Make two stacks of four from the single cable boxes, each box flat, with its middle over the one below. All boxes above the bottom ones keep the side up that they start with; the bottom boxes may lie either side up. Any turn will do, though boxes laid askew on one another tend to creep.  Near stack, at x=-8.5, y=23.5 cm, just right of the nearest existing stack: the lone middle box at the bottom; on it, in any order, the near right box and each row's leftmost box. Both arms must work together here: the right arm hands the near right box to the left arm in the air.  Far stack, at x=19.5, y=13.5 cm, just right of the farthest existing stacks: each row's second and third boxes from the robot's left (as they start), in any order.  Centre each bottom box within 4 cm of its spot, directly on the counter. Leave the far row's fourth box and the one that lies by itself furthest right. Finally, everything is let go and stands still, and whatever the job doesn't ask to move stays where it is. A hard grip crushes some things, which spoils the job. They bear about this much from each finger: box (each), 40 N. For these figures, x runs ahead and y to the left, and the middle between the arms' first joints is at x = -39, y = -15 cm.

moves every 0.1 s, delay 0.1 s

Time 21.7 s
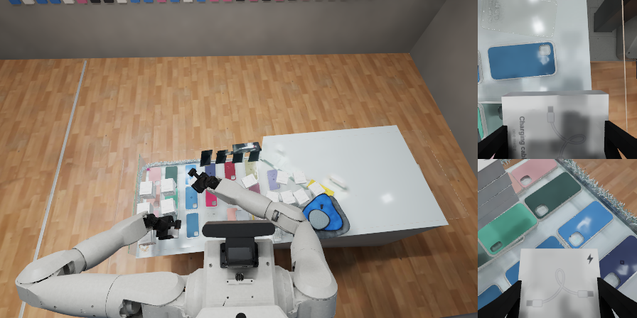C561 R436837396445575537556500583062e558782320 L412840326535594500503499400074e343722257

R468504498 L493514495
R478501498 L498509497
R484505499 L501506499
R488510500 L501505499
R492514502 L501505499
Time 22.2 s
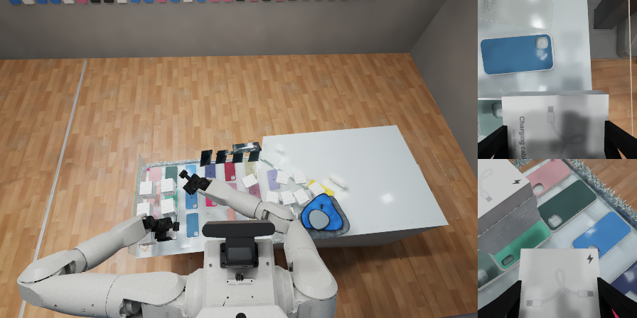C561 R424841395444574536555501584062e547781320 L410845325535594500503499400074e343724257

R494509500e494496503 L500504499
R496507500e497497504 L499505500
R497504502 L500506499
R497502503 L500506499
R498505502 L501505498
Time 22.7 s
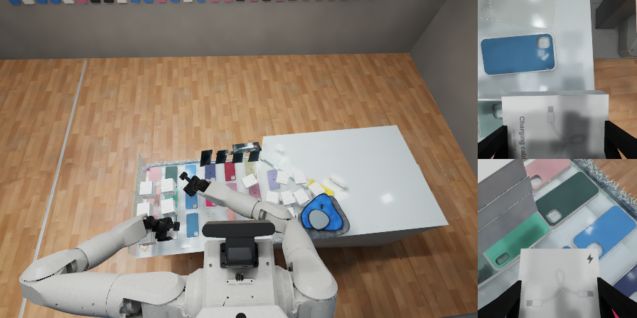C561 R424846395445575536555500583062e545780321 L409847325535594500503499400074e343725258

R499506501 L500505499
R499507500 L500506499
R498505499 L500505499
R498502499 L501503498
R498500499
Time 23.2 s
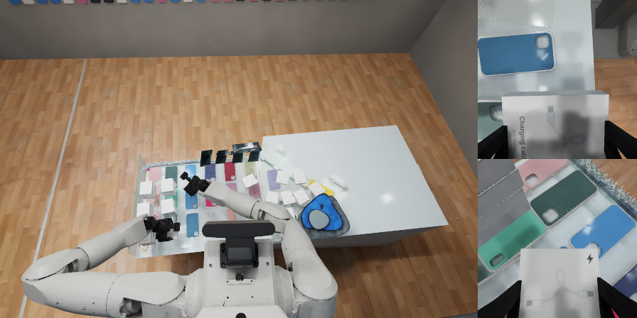C561 R424848396445575537556500583062e544780321 L409849325535594500503499400074e344726258

R498499499
R498499499
R498499499
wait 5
R500500500500500500529 L500499500500501500517
R500500500500500500529 L500499500500501500517
R500500500500500500518 L500499501500500500510
R500499500
